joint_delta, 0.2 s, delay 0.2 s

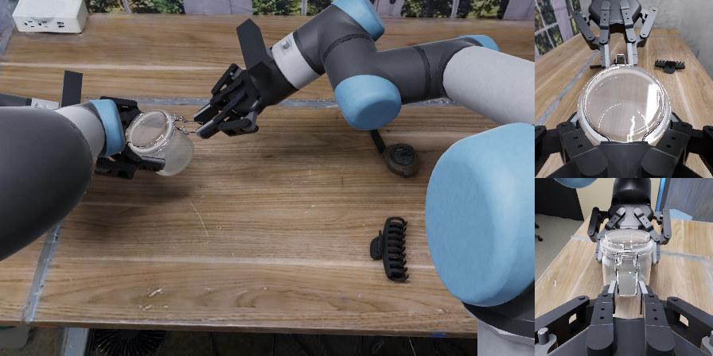R joints -166 -56 89 -124 -36 -87, 571 237 169, -18 79 -59, 98 21 -1, 23. L joints -164 -61 105 -115 -156 112, 553 317 138, 13 -91 -38, -99 -13 -2, 76. Camera -35 134 869, 58 1 -81, 1 -100 0

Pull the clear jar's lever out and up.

R605485335660134600487 L483450499456611406484
